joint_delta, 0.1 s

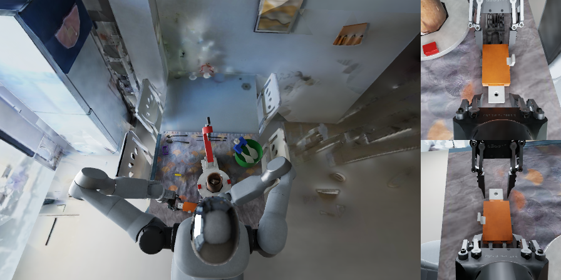R joints 12 71 -104 118 78 -17 26, 223 101 13, 8 57 -82, 99 -13 0, 54. L joints 136 30 -44 -121 -38 11 17, 234 195 19, -5 -40 -92, -99 13 -1, 51. Camera -87 26 1425, 50 -1 -87, 3 -100 2

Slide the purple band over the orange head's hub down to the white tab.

R503498503505502496501460 L459488519489502505524501
